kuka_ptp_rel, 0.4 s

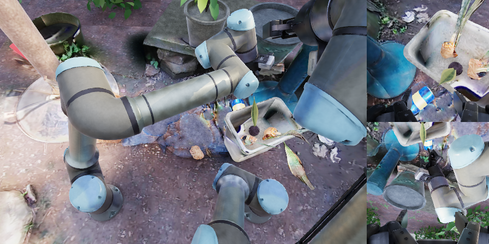R joints 64 -131 75 -78 -76 -24, 258 -231 683, 71 -6 -70, -4 99 -13, 73. L joints 28 -67 71 -114 -104 -123, 404 -287 314, -7 -40 -92, -87 48 -14, 64. Camera -149 1 986, 50 -1 -87, 1 -100 2

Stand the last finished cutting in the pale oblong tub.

L: PTP_REL {A1 0.67, A2 0.06, A3 -0.21, A4 0.19, A5 -0.24, A6 0.64}
